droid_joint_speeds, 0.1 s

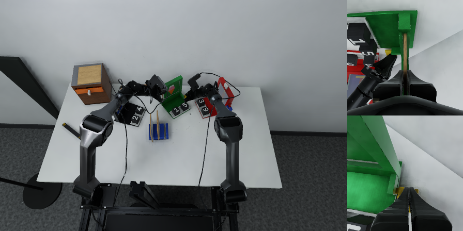R joints 9 140 -108 38 37 -60, 563 -122 29, 41 46 -78, 70 -71 -5, 0. L joints -19 124 -98 -53 35 73, 514 17 125, 44 -61 -66, 82 58 1, 5. Camera -98 -50 1001, 47 1 -88, 3 -100 1

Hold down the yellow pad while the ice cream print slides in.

[0.00, 0.00, 0.00, 0.00, 0.00, 0.01, 1.00, 0.02, 0.04, -0.08, 0.20, 0.11, -0.15, 1.00]
